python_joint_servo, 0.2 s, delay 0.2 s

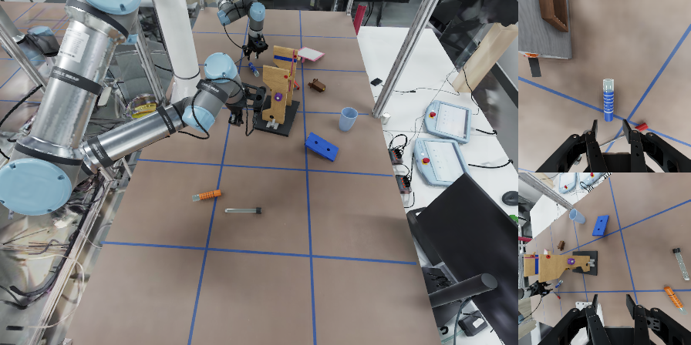R joints 62 -110 137 -57 140 72, 316 -418 343, 10 44 -89, -20 -87 -45, 58. L joints -28 -97 -120 -80 -110 0, 292 361 87, -11 23 -97, -90 -43 0, 53. Camera 414 -1141 1008, -3 58 -82, 100 6 0
right.servo_j([1.076, -1.928, 2.388, -0.998, 2.445, 1.260])
right.gripper.move(0.058)
left.servo_j([-0.488, -1.698, -2.092, -1.404, -1.923, 0.001])
left.gripper.move(0.053)

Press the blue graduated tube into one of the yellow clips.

right.servo_j([1.078, -1.929, 2.389, -0.997, 2.446, 1.256])
left.servo_j([-0.456, -1.675, -2.010, -1.518, -1.908, -0.029])
left.gripper.move(0.052)
